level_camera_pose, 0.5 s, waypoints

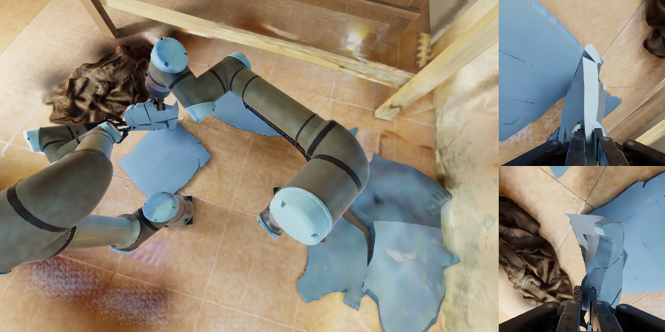R -319 611 454, -50 84 22, 23 38 -90, 9. L -487 792 441, 61 58 54, -29 -47 83, 11. Camera 980, 5 95 31, 100 -5 0
R420653363450584522523538410009 L378698360561558554471453583011

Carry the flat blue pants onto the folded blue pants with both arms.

R428677341452587514529531409000 L385721341555551566490426566000
